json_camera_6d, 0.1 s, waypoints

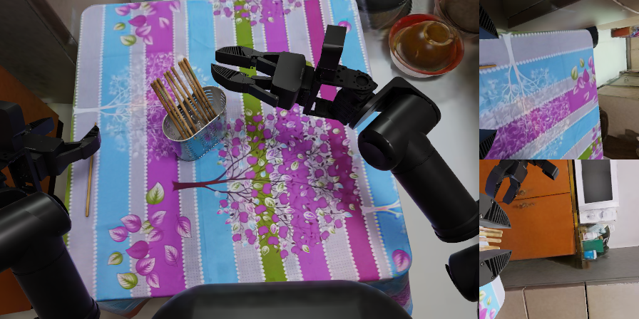R -34 -165 586, -97 -25 6, 26 -88 40, 25. L -337 -75 709, 18 -56 81, 98 18 -10, 94. Camera 769, 0 -31 -95
{"right": {"position": [-0.034, -0.165, 0.586], "rotation": [0.046, -0.406, -0.913, 0.258, -0.878, 0.404], "gripper": 0.025}, "left": {"position": [-0.337, -0.075, 0.709], "rotation": [0.089, -0.810, -0.579, 0.979, 0.178, -0.099], "gripper": 0.094}}

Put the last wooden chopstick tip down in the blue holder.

{"right": {"position": [0.036, -0.168, 0.545], "rotation": [0.037, -0.399, -0.916, 0.258, -0.882, 0.394], "gripper": 0.026}, "left": {"position": [-0.337, -0.075, 0.709], "rotation": [0.089, -0.810, -0.579, 0.979, 0.178, -0.099], "gripper": 0.094}}
